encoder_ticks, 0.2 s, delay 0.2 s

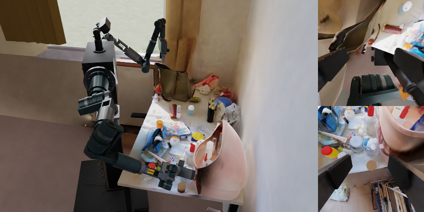R joints -74 -10 38 -100 147 43 -95, 381 -538 166, 30 56 -77, 88 -48 -1, 63. L joints -137 -88 102 -115 -32 158 -38, 423 404 378, -1 -2 -100, 1 -100 2, 80. Camera 149 -1369 1162, 11 82 -56, 99 -14 0
1203,1938,2483,907,3715,2540,972,63,491,1042,3214,740,1682,3844,1613,80

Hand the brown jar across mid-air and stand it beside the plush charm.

1174,2065,2499,1085,3669,2658,839,63,491,1042,3214,740,1682,3844,1613,80
